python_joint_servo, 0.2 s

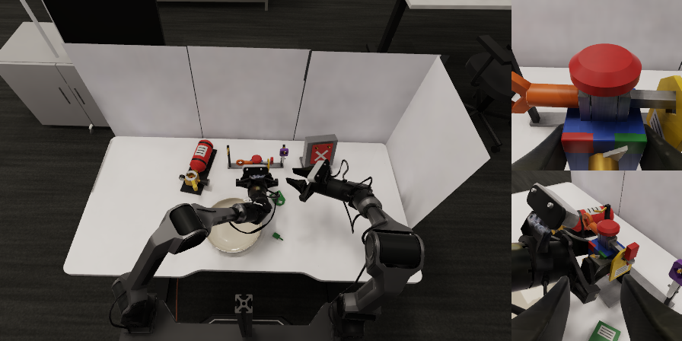R joints -1 92 -48 -86 -56 53, 368 -139 226, 48 81 -33, 86 -51 -1, 36. L joints -58 129 -86 -87 -53 57, 449 -20 122, 92 6 -40, 7 -100 -1, 48. Camera -153 -35 1028, 55 2 -83, 5 -100 1
right.servo_j([-0.021, 1.613, -0.845, -1.509, -0.986, 0.927])
right.gripper.move(0.036)
left.servo_j([-1.004, 2.260, -1.510, -1.519, -0.927, 0.999])
left.gripper.move(0.048)

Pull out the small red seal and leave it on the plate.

left.servo_j([-0.984, 2.275, -1.555, -1.527, -0.919, 1.024])
left.gripper.move(0.037)
